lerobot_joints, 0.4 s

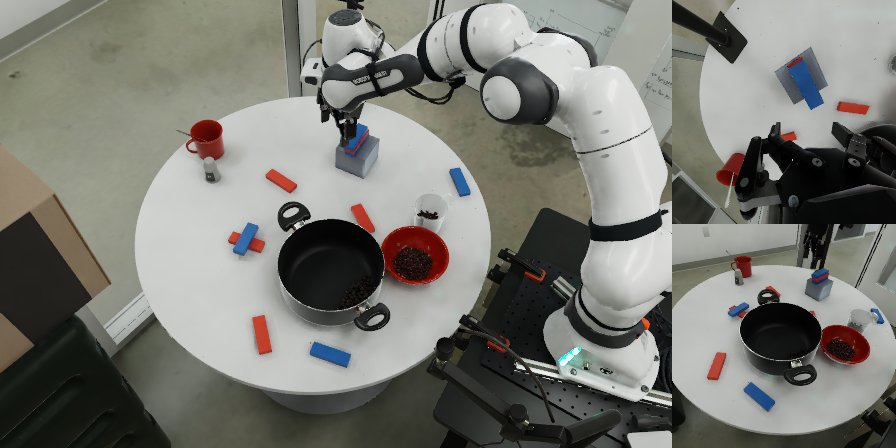R joints -25 50 12 -81 -10 132 -73, 711 -192 161, 6 3 -100, -89 46 -4, 88. Camera 170 679 1243, 30 -48 -82, -85 -53 1
{"j1.pos": -24.8, "j2.pos": 49.9, "j3.pos": 11.6, "j4.pos": -81.1, "j5.pos": -9.6, "j6.pos": 132.2, "j7.pos": -73.0, "grip.pos": 100}

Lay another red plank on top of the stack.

{"j1.pos": -19.8, "j2.pos": 54.7, "j3.pos": 8.7, "j4.pos": -77.4, "j5.pos": -4.1, "j6.pos": 139.3, "j7.pos": -51.3, "grip.pos": 100}
